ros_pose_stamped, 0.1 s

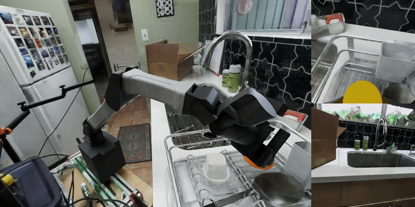R 211 -583 337, 71 -42 -57, -51 -86 0, 66. Camera -195 -624 687, 62 65 -43, 67 -73 -13
pose: {position: {x: 0.2109, y: -0.5827, z: 0.3365}, orientation: {x: 0.853, y: -0.237, z: 0.449, w: 0.122}}
gripper: {position: 0.0662}

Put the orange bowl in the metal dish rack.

pose: {position: {x: 0.2209, y: -0.5796, z: 0.3205}, orientation: {x: 0.856, y: -0.223, z: 0.453, w: 0.110}}
gripper: {position: 0.0594}
